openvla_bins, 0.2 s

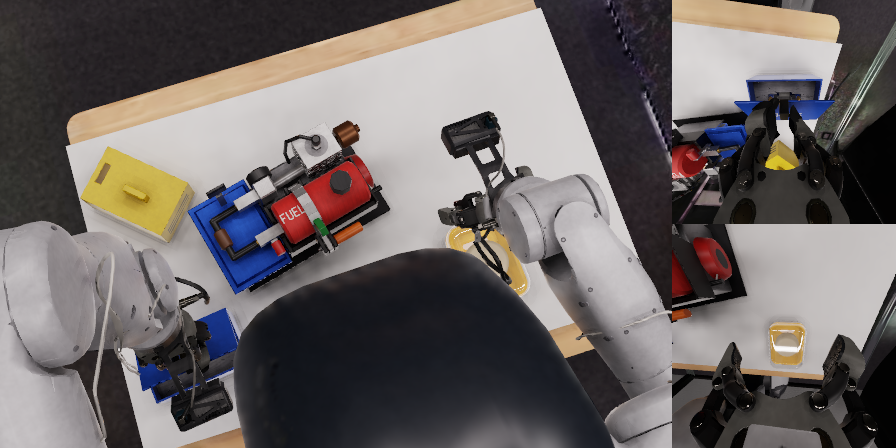R 200 -33 1149, -16 -11 98, 93 -35 11, 117. L -201 179 1112, 11 42 90, -91 40 -8, 12. Camera 1270, 0 -20 -98

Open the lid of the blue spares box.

133 147 138 109 134 131 245 126 122 125 108 137 127 0
